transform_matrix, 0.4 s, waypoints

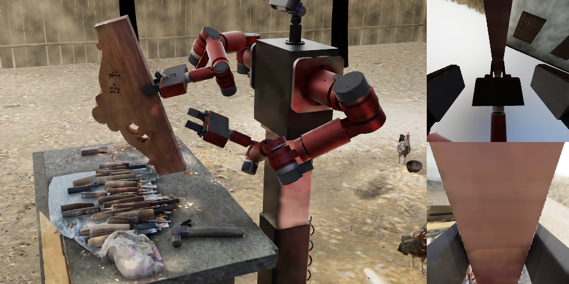R 529 -96 448, 87 -42 -26, -37 -90 24, 32. L 378 -67 327, 87 -25 42, 37 90 -24, 78. Camera 910 1612 876, -33 -88 -34, -94 35 0
right matrix: 0.331 -0.369 0.869 0.529 0.111 -0.899 -0.424 -0.096 0.937 0.237 -0.257 0.448; gripper: 0.032
left matrix: 0.319 0.372 0.872 0.378 -0.362 0.898 -0.251 -0.067 -0.876 -0.235 0.421 0.327; gripper: 0.078

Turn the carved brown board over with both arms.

right matrix: 0.334 -0.367 0.868 0.529 0.112 -0.899 -0.423 -0.096 0.936 0.239 -0.259 0.448; gripper: 0.000
left matrix: 0.280 0.371 0.885 0.386 -0.350 0.898 -0.266 -0.074 -0.894 -0.235 0.382 0.312; gripper: 0.053
